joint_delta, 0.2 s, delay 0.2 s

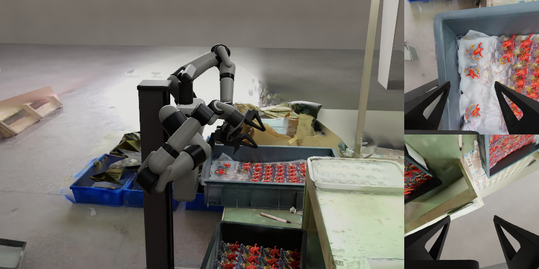R joints 46 70 126 -141 26 -41 -86, 324 -253 370, 78 1 -62, 30 87 39, 89. L joints -115 42 -116 -142 -115 -68 17, 180 155 147, -10 34 -94, 99 -1 -11, 89. Torso joints 520. Base. Camera 287 -1860 963, -10 93 -34, 99 10 0

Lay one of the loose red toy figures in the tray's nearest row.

L504498492500496501481495 B500500500
